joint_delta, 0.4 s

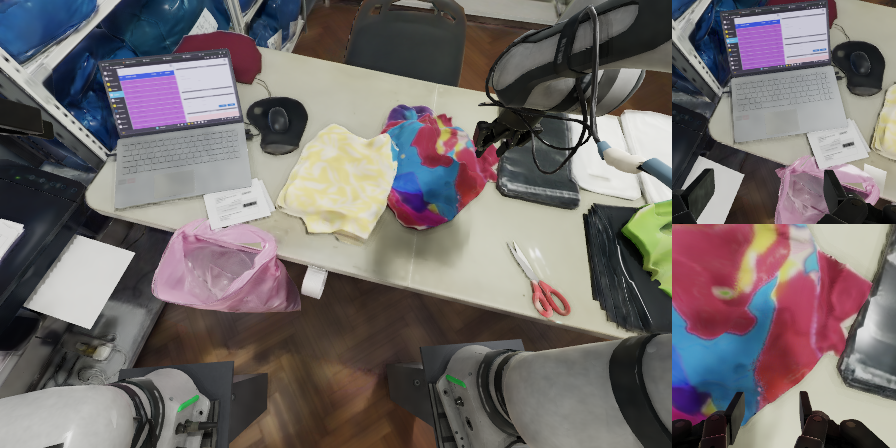R joints -6 7 -6 -135 2 142 -12, 495 -428 146, 0 0 -100, -4 -100 0, 50. L joints 8 -63 3 -162 -2 128 10, 355 373 414, 49 2 -87, -1 -100 -2, 89. Camera 71 -3 717, 41 -6 -91, -7 -100 3

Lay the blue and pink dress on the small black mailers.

R540569534569499496530501
